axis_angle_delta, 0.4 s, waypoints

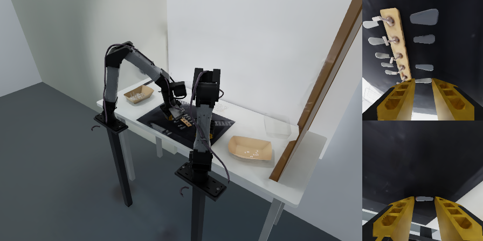R 229 -160 12, -2 -1 -100, 52 -85 0, 36. L 251 66 21, 21 -5 -98, -93 29 -21, 29. Camera -539 -682 777, 61 54 -58, 66 -75 -1

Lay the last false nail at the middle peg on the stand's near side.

right position: -0.1 0.0 -0.3; rotation: 0.14 0.27 -0.95 0.6; gripper: 2.6
left rotation: -0.40 0.56 0.72 0.7; gripper: 4.4
